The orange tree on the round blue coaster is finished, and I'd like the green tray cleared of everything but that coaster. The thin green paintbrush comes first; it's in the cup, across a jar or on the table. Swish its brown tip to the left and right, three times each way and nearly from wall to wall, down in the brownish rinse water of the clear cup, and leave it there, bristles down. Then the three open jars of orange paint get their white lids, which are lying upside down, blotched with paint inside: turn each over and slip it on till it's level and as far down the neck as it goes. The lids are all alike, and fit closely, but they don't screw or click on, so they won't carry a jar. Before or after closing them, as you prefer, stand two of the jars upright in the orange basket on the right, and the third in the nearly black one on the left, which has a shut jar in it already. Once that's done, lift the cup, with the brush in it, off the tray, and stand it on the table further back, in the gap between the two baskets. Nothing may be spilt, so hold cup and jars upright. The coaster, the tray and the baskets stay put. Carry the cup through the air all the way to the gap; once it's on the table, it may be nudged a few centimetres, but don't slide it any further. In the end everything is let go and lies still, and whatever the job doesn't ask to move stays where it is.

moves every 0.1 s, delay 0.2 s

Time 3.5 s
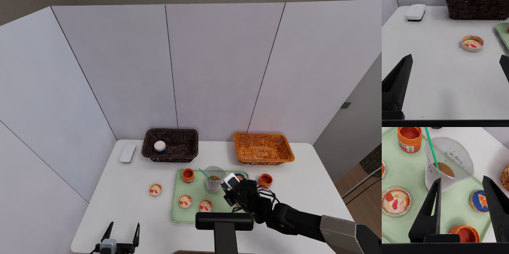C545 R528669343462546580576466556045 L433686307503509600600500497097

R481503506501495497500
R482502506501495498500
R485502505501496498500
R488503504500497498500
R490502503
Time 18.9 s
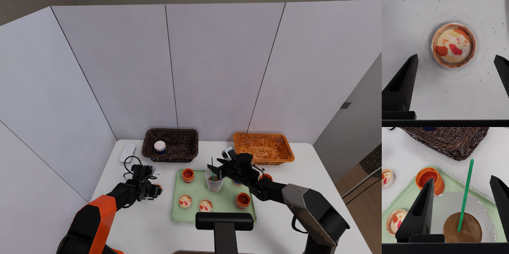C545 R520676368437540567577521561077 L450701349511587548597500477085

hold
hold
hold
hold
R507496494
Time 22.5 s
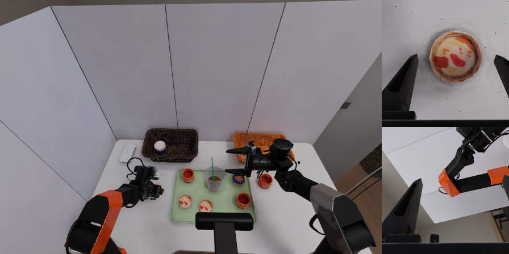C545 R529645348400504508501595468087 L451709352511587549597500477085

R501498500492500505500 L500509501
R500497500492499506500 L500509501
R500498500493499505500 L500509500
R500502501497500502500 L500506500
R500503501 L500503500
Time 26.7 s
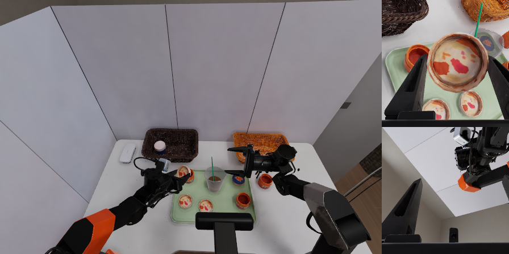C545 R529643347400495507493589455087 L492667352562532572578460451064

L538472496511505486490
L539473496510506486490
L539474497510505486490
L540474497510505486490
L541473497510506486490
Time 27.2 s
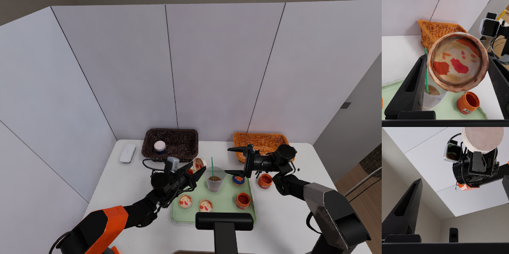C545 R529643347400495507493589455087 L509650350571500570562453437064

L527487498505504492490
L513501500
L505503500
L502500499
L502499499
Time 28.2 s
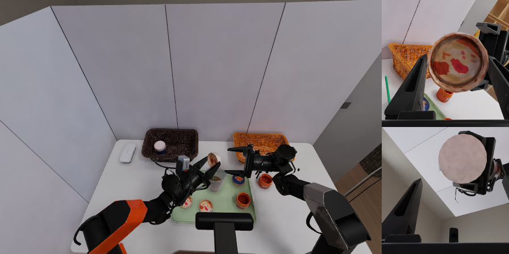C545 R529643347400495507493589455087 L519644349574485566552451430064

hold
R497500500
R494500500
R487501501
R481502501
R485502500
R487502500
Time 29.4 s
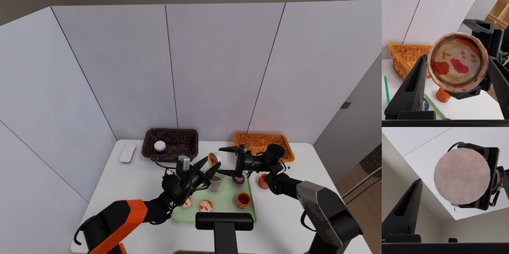C545 R520644348400495508492589456087 L519643349574485566552451430064

R492500500
R491500499
R491500499
R494500499
R497500499
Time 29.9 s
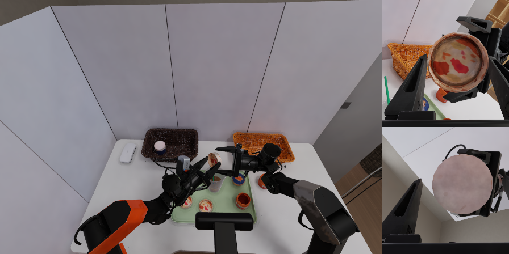C545 R517644349400495508492589456087 L519643349574485566552451430064

hold
R498499499
hold
hold
hold
hold
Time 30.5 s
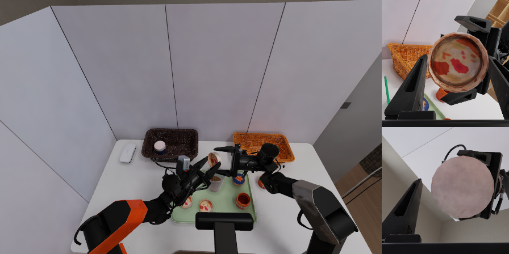C545 R517644348400495507493589455087 L519643349574485566552451430064

R500500500500500499492
R500500500500500499492
R500499500500500500484
R501499500500500500484
R501499500500500500484
R500499500500500500484
R500500499500500500484
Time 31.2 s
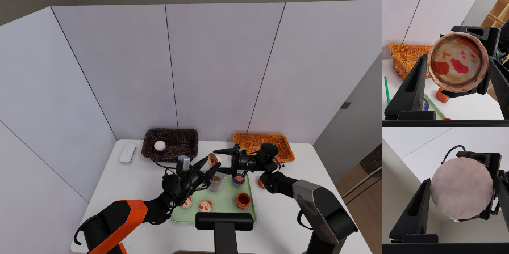C545 R517644349400496508493589456064 L519644349574485566552451430064

R500501499499500500484
R500501500500500500492
R500500500500500500492
R500500500500500500492
hold
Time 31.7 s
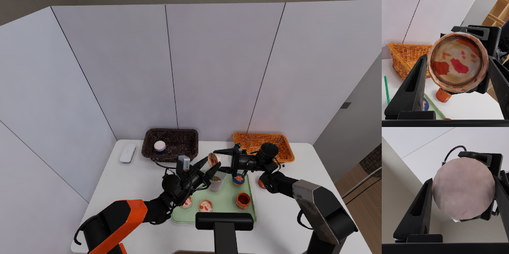C545 R517644349400496508493589456063 L519644349574485566552451430064

hold
hold
L499500500501500500527
L499500500501500500527
L500500500500500500518
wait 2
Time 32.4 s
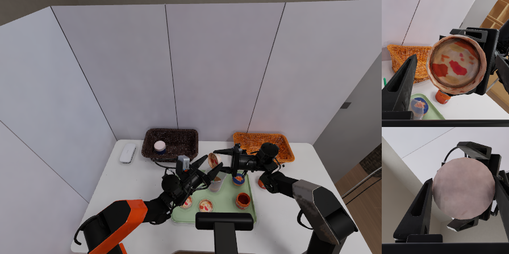C545 R517644349400496508493589456063 L519643349574484566552451430089

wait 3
L499501500
R503501501 L494502495
R507502502 L488503489
R515504504500501499490 L481504483500500501500
R521506506501502498490 L476503479500501502500
R525509506504502495490 L475508480500502506500
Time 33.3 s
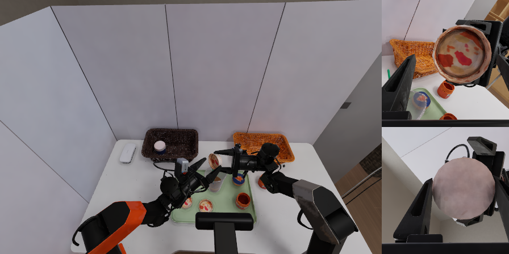C545 R519645349400497507494589455063 L516647346574487566553451431090

R527509504506502492490 L475511482499504509500
R524508502507503490490 L477516489498504513500
R521506500508504489490 L480518494498504515500
R520506498509504488490 L483519497497505515500
R521507499510504487490 L484521499496505515500
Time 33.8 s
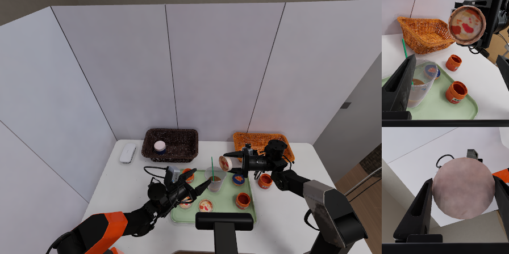C545 R530653350401511510507593465063 L507657339580506560557460428090

R522508499510504486490 L484520500497504516500
R523510499510504486490 L485520500497505516500
R523511498510504486490 L486520500497505516500
R523512498511504485490 L486522501496504516500
R524511499511504485490 L487523500496505516500
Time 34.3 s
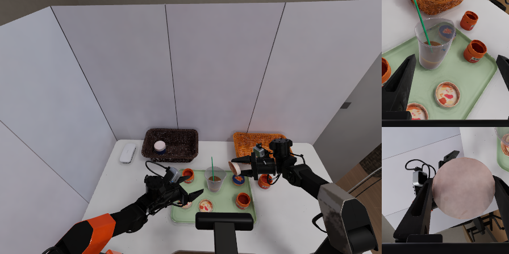C545 R540660350408533519530594481063 L500670338580534550559474424090

R524510499511504485490 L487523500496505516500
R523511498512505485490 L488525500495505517500
R523511497512504485490 L488527500495505517500
R523512497511504485490 L488528501495505517500
R524512498511504485490 L488529501495505517500
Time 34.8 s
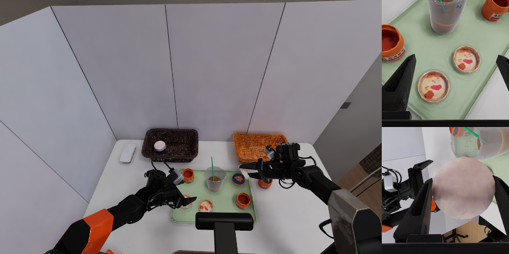C545 R551667349422552533555584498063 L494682336570560539556487418090

R523512497512504485490 L488529501495505518500
R524512497512504485490 L488529501494505518500
R523511496512503485490 L488529501494505518500
R523512497512504485490 L488530501495505518500
R523512497512504485490 L493519500496503511500
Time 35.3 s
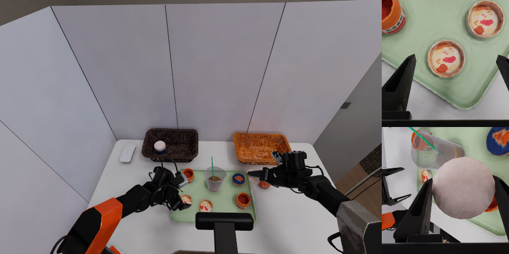C545 R563675348441564549576564508063 L488695335551581527550498413090

R523512497512504485490 L499508500498501503500
R523511497512504485490 L501501501
R523512497512503485490
R523512497513503485490
R524512496512504485490
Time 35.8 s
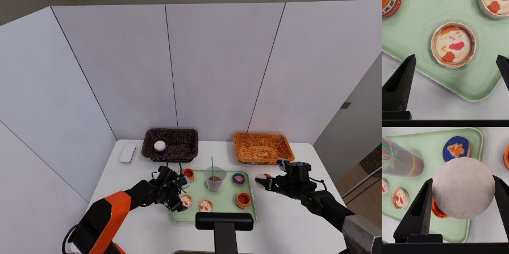C545 R574682348463566565592538514063 L486700336544587523548499412090

R522511496511504487490
R518509497510503489490
R515508498508502491490
R509504499504501495490
R508503499503502496490
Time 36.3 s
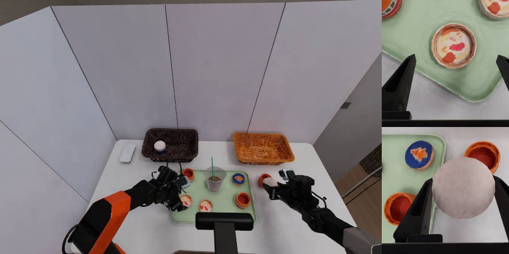C545 R583688346480560577598514514063 L486700336544586524548500412090

R509503500504502495490
R508505499504502495490
R508504499504502495490
R507504499503501495490
R507504499503501495490
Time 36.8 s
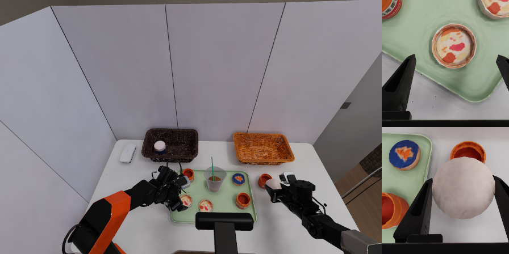C545 R587690346487557581599505512063 L486700336544586524548500412090

R506503500503501496490
R504502500
R503501500
R502500500
hold
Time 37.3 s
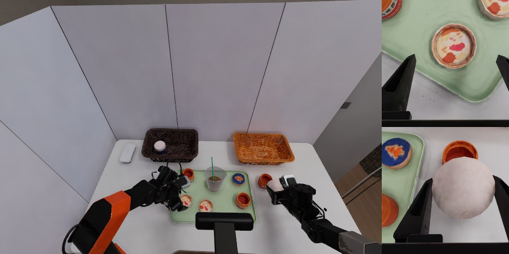C545 R588691346490555583599500512063 L486700336544586524548500412090

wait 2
R501501503
R501503506
R500507514
R499512520
R498516523
R498518524
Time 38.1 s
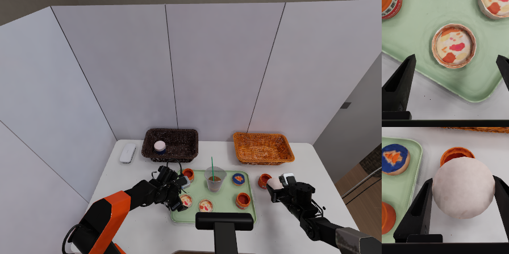C545 R589692350491553584599500511063 L486700336544586524548500412090

R498517519
R499517514
R499513511
R499510509
R499506509
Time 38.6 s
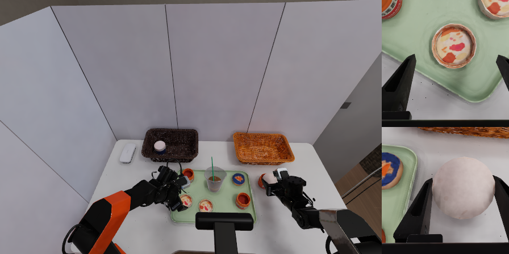C545 R588698358491554584599500511063 L486700336544586524548500412090

R499503509498500500490
R499504507494500499490
R499505506490500499490
R499505505488500499490
R499504505488500499490
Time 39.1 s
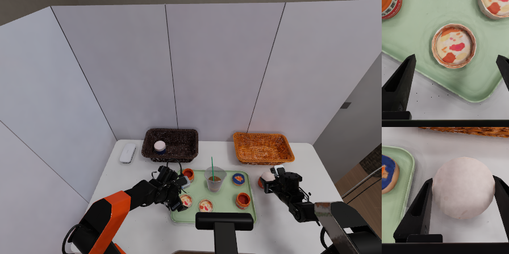C545 R588701361492561579599500511063 L486700336544586524548500412090

R499504504487500498490
R499504504486500498490
R499504504486500499490
R500505503487500499490
R499507503491500499490
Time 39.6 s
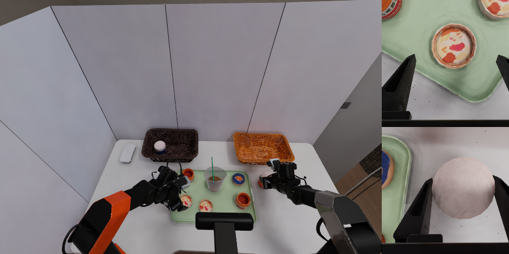C545 R588702362493577563599499511063 L486700336544586524548500412090

R500507503495500499490
R500506501
R500503501
R500502500
hold
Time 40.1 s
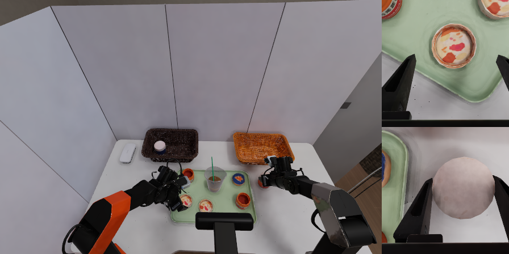C545 R587704363494582557599500511063 L486700336544586524548500412090

hold
hold
hold
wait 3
R500500499500500500514
R500500499500500500513
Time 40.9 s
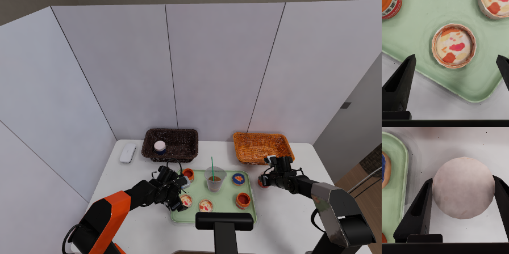C545 R587704364494582557599500511063 L486700336544586524548500412090

R500500500500500500509
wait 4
R500499500
R500500500
R500504499503500501500
R500507499504500501500
R501510496505500501500
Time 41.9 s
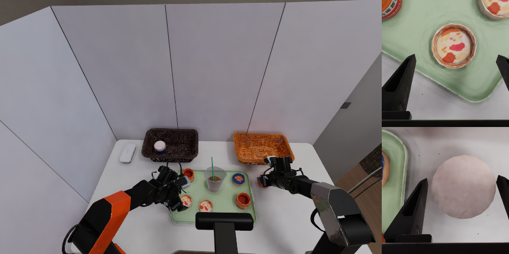C545 R587705364494582557599500511075 L486700336544586524548500412090

R501509498506501501500
R501509497504501500500
R501507498504500500500
R501507498504500501500
R501508497504500501500
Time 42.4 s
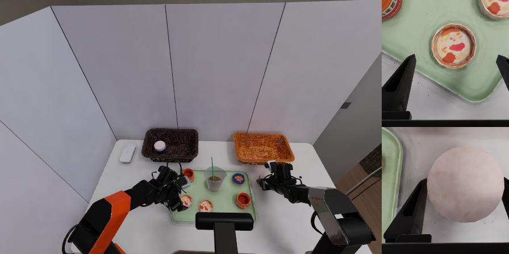C545 R588710363494577564599499511075 L486700336544586524548500412090

R501508497504500501500
R501506498
R500504498
R500502500
hold
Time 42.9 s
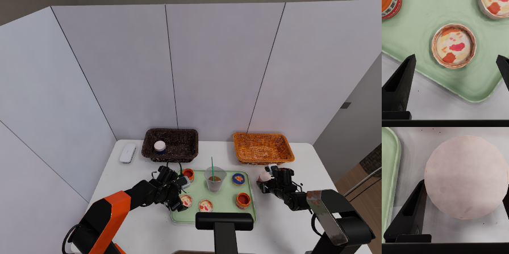C545 R588711362493573568599500511075 L486700336544586524548500412090

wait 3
R500501500500500500492 L500500500500500500494
R500500500500500500492 L500500500500500500494
R500500499500500500484
R500500499500500500484
R500500500500500500484
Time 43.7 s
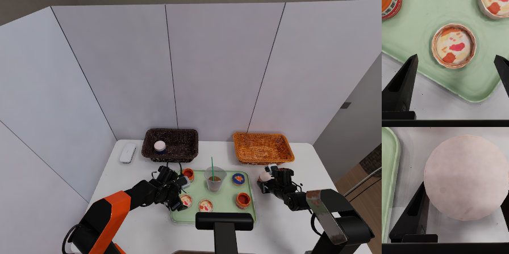C545 R588712362493573568599500511063 L486700336544586524548500412084

R500500500500500500484
R500500500500500500492
R500500500500500500492
R500500500500500500492
hold
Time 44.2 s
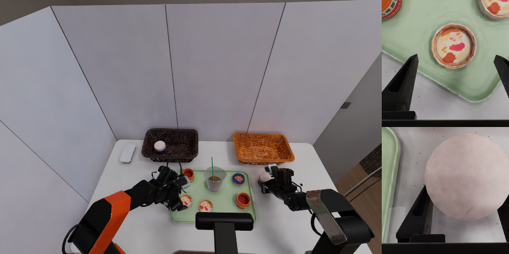C545 R588712362493573568599500511060 L486700336544586524548500412084

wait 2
R500495500
R500490500
R502479499
R504468500501501500490
R507457505503502500490
R509454507504503500490
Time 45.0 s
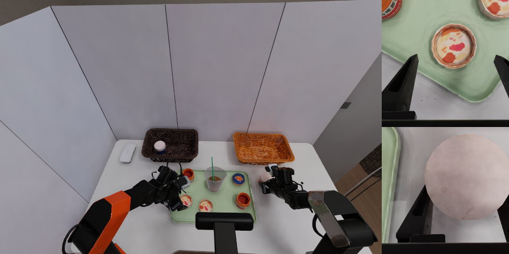C545 R588708360493576565599500511060 L486700336544586524548500412084

R509459507504503500490
R510463511503503500490
R513464516502504500490
R513468518502504500490
R512477525502503500490
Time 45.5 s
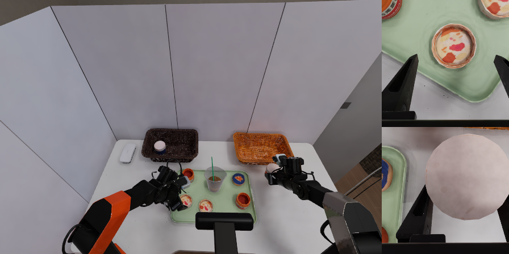C545 R593691364497575566600499505060 L486700336544586524548500412084

R513484531501503500490
R512491532500503500490
R510498534500503500490
R509504537499503500490
R510507538499503500490
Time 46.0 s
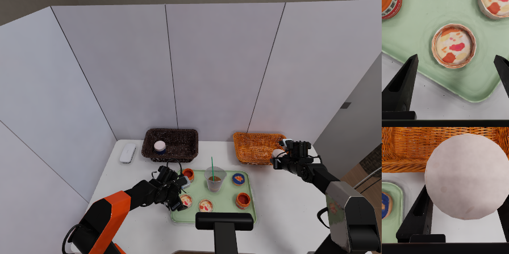C545 R599681377500572569600499500060 L486700336544586524548500412084

R509513539
R508517538499502500490
R506518532
R505522530499502500490
R505526530
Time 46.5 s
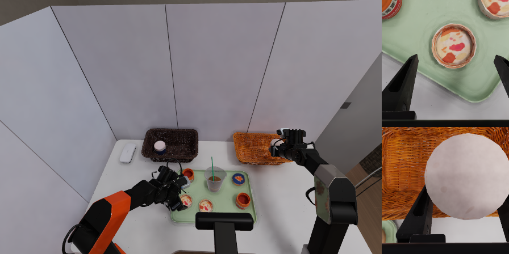C545 R603685394502572569600499497060 L486700336544586524548500412084

R503521523
R503526520 L501503501
R502528520 L502506502
R502520516 L502506501
R502518513 L503512501
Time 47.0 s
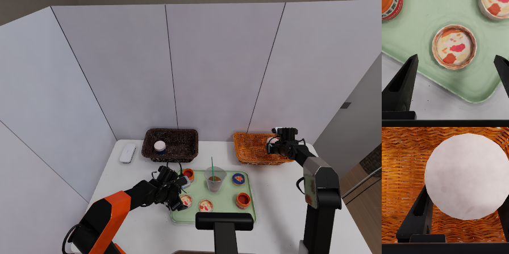C545 R604696405503573568600499496060 L486700336545586525548500412084

R502517512 L505516502
R501514510 L504516501
R501511507 L503516501
R501509505 L502514502
R501507504 L502514501
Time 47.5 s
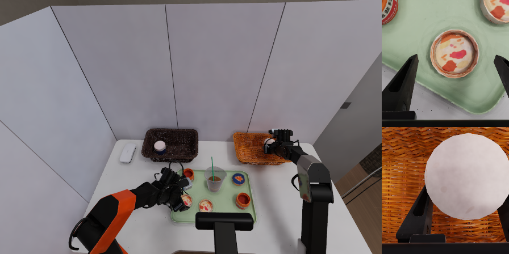C545 R604704409503574568600499496060 L488705337545586525547500412084

R501506503 L501512501
R501506503 L501511500
R501506503 L501511500
R501506503 L501511500
R501507502 L500510500
